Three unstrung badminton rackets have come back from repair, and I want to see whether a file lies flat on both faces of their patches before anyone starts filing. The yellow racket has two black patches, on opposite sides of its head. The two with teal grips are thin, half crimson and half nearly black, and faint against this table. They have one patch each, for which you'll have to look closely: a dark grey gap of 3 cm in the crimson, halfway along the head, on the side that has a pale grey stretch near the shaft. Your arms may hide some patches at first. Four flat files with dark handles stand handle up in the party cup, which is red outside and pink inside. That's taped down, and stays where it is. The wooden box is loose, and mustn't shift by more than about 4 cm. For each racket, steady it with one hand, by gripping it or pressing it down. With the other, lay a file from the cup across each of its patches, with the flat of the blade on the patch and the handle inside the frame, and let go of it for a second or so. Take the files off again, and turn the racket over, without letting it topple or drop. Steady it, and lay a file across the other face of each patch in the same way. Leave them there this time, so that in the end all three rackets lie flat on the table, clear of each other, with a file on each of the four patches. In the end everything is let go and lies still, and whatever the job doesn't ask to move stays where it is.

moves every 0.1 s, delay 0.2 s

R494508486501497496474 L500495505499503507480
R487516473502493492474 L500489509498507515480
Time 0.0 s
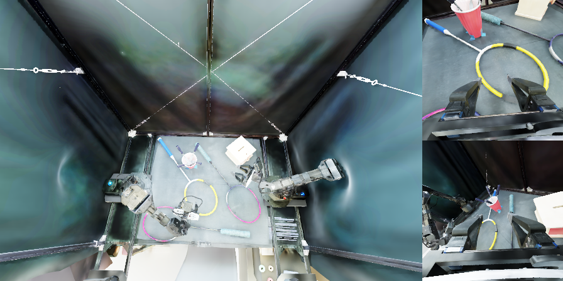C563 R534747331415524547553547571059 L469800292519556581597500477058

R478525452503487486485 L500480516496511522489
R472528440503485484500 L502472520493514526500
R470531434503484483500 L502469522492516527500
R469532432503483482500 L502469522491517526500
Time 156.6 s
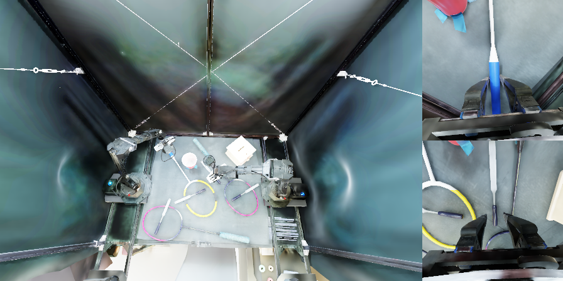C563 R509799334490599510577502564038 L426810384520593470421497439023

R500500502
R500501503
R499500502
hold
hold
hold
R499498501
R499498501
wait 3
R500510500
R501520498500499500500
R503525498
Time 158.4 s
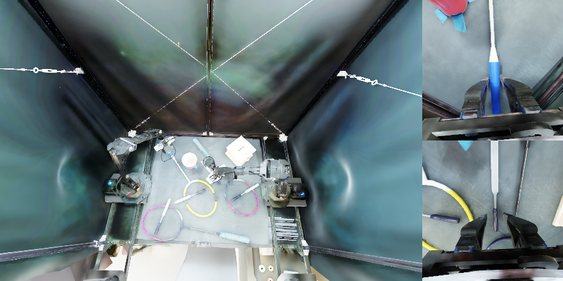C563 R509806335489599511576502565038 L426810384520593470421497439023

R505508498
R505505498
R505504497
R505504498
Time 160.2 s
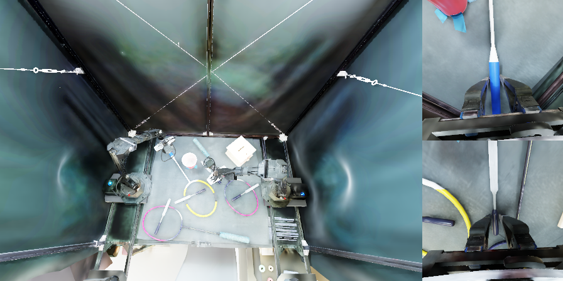C563 R511809334491599511576500565017 L426810384520593470421497439023

R480466482503527503490
R477474477503532503490
R477480476503533502490
R479488478503534501490
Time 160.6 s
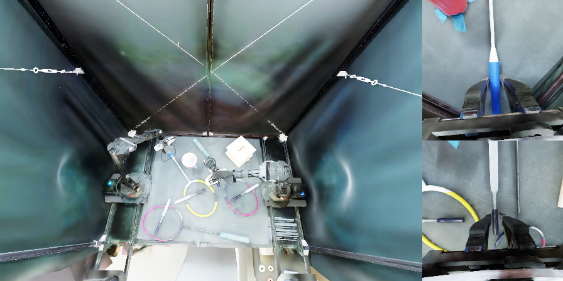C563 R507800326496599515594499535017 L426810384520593470421497439023

R479490479503535500490
R479492477503535500490
R480492477503534500490
R480493476503535500490
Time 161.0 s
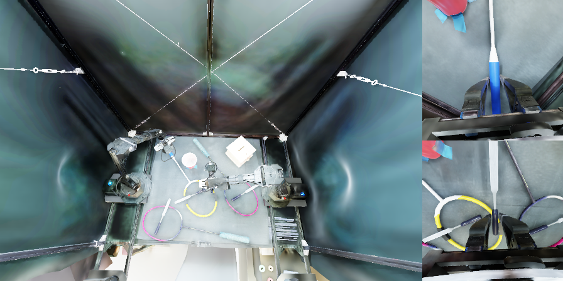C563 R502798318503598518600497496017 L426810384520593470421497439023

R479493476503535500490
R479494475502535501490
R480494475502535501490
R480496475502535501490
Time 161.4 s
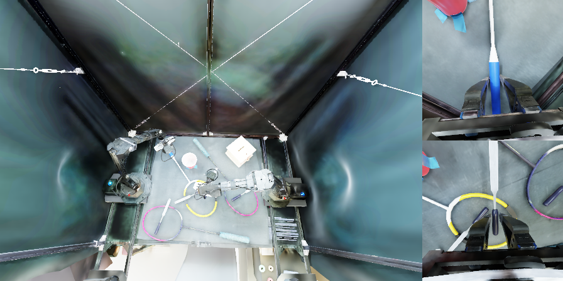C563 R496798308513598518589497454017 L426810384520593470421497439023

R480496475502535500490
R480497476502535500490
R481499475502535500490
R486507482501527501490
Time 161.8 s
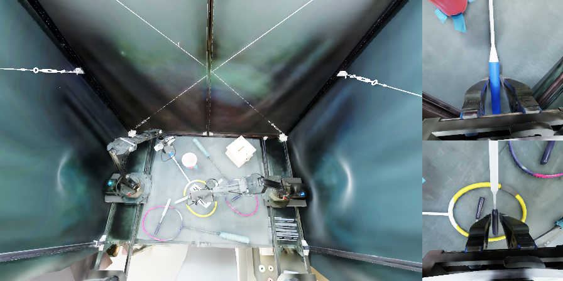C563 R490798297522597513555499416017 L426810384520593470421497439023

R490515489501518501490
R494510497500510501490
R494501500500505502490
R495495502
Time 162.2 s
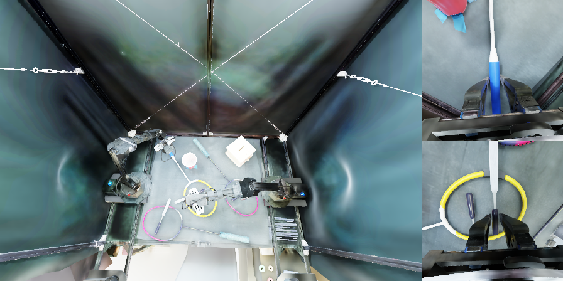C563 R488804293525596510537500407017 L426810384520593470421497439023

R495494503
R495494503
R496493502
R497494503
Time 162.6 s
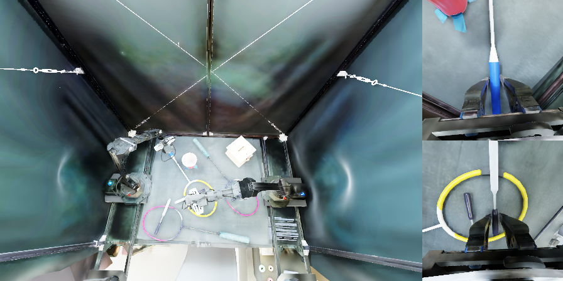C563 R487804292524597510536500407017 L426810384520593470421497439023

R498496503
R498495503
R499496503
R499496502
R499497502
R499498502
R499497502
R500498501
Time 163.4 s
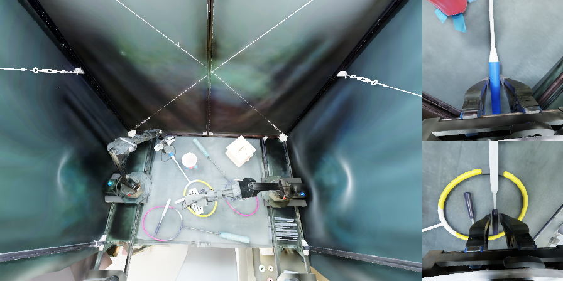C563 R487803293524597510536501407017 L426810384520593470421497439023

R500498499
hold
R500498499
R500498499
hold
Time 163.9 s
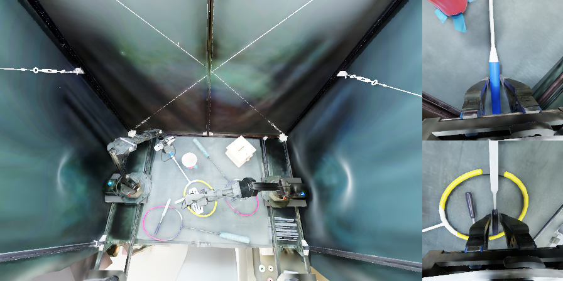C563 R487803293523597510535501406017 L426810384520593470421497439023

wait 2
R499507499
R497514500
R497516500
R499518499
R501521500
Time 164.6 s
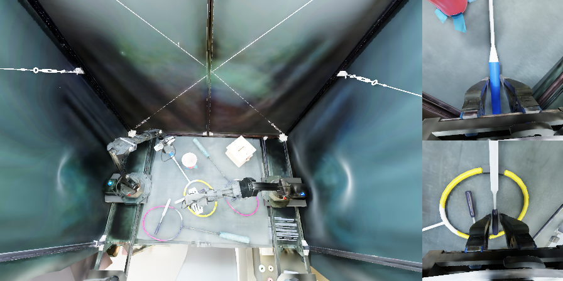C563 R486803293521597509535501406017 L426810384520593470421497439023

R502522500
R504520500500500497490
R505519501501500496490
R505517501501500496490
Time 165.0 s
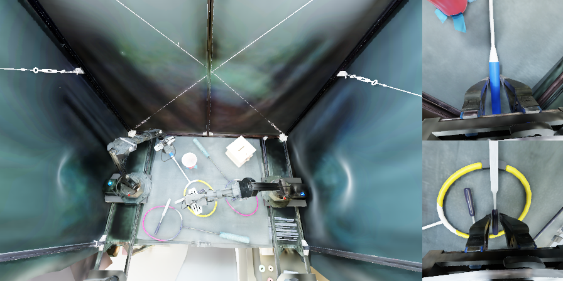C563 R485805293520598509535502406017 L426810384520593470421497439023

R505515501500500496490
R504513500
R503512500
R502509500500500498523
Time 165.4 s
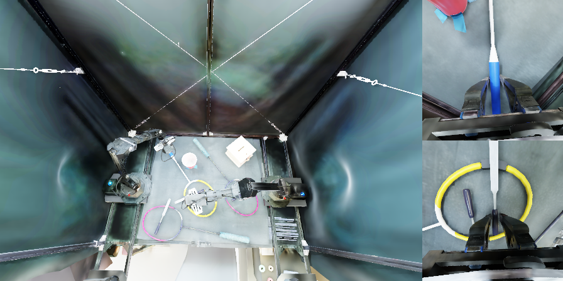C563 R486808293522597509535501406017 L426810384520593470421497439023

R501505501500500499523
R500502500500500500517
hold
hold
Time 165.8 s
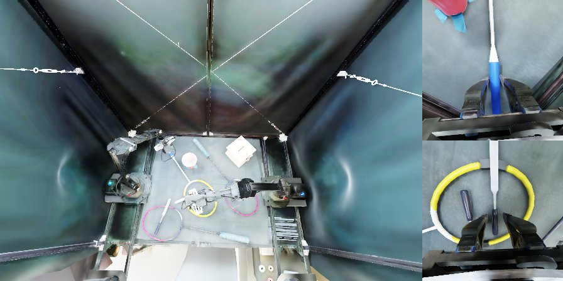C563 R486809293523597509535501406038 L426810384520593470421497439023

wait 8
R501485501
R502469501
R513448502
R522429503499500503500
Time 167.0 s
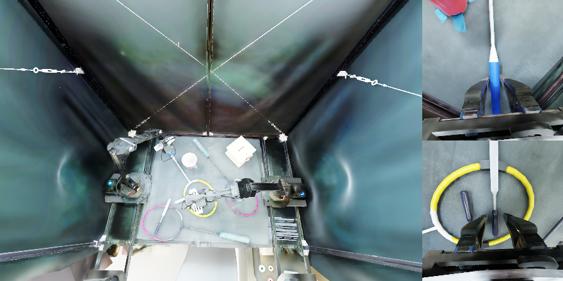C563 R488808293526596510535500406038 L426810384520593470421497439023

R528432504499500503500 L500500499500500500530
R530446503 L500501499500500501530
R519467502 L501500500500500500524
R509481501 L500499501500500500506
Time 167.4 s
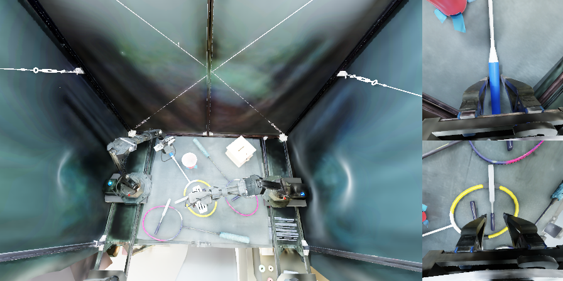C563 R497788294525596510535500406038 L426810383520593470421497439048

R503490500 L499484501
R501492499 L499468500
R500490499 L492448491
R500493500 L486437484
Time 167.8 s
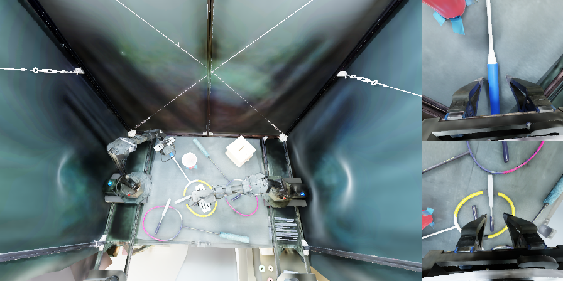C563 R498786295525596510535500406038 L425807382519593468421495439051

R501496499 L482443479
R500498499 L480455477
L485475486
L492489495
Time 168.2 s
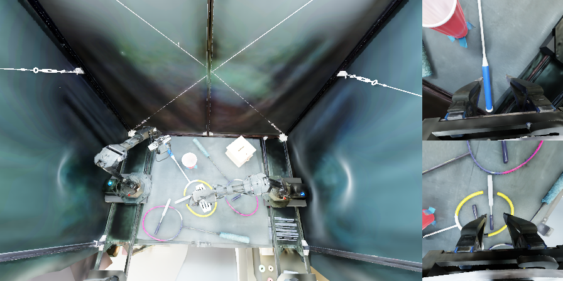C563 R498784294524597509535500406038 L421788375519593469420497441051

L496497500
L498498503
L498499503
L497498502
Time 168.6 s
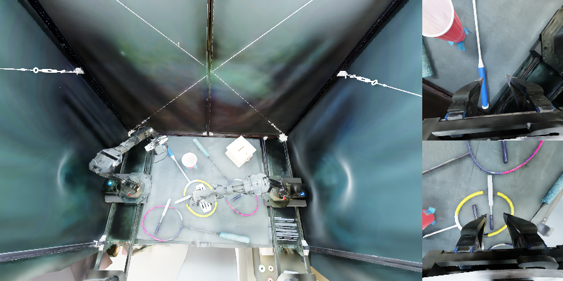C563 R498784294524597509535500406038 L419786373519593469420497440051

L499498502
L499499501
hold
hold
hold
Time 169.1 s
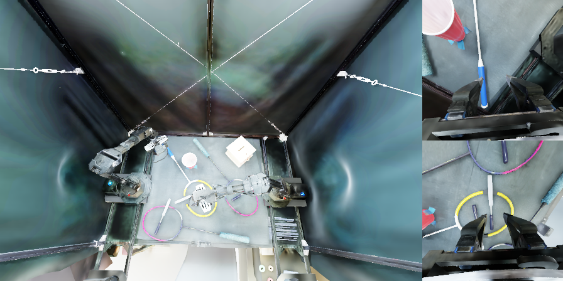C563 R498784294524597509535500406038 L419785373519593470420497440051

hold
hold
hold
hold
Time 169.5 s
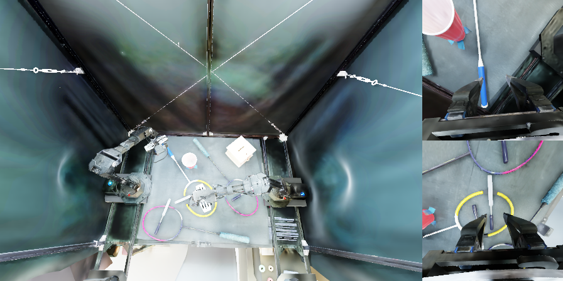C563 R498784294524597509535500406038 L419785373519593470420497439051

hold
hold
hold
hold
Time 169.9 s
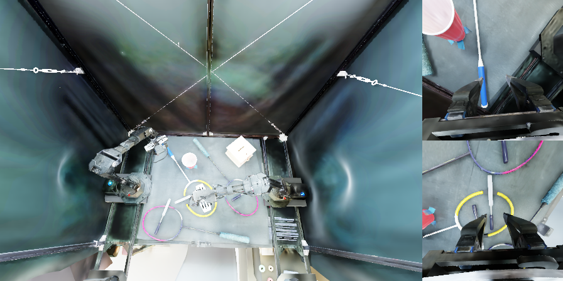C563 R498784294524597509535500406038 L419785373519593470420497439051

hold
hold
hold
hold
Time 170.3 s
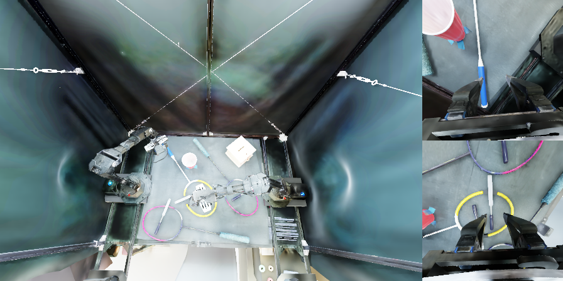C563 R498784294524597509535500406038 L419785373519593470420497439051

done
